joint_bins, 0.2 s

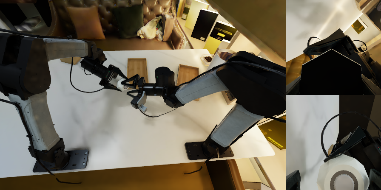R joints 40 100 35 50 -34 -101, 267 39 127, 25 94 -21, 1 22 98, 79. L joints -18 118 88 -74 65 -32, 288 59 137, -37 -83 -41, 56 -55 62, 61. Camera -77 -2 559, 57 -6 -82, -7 -100 2

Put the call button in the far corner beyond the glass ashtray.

127 123 129 125 136 123 208 128 128 128 128 128 128 121
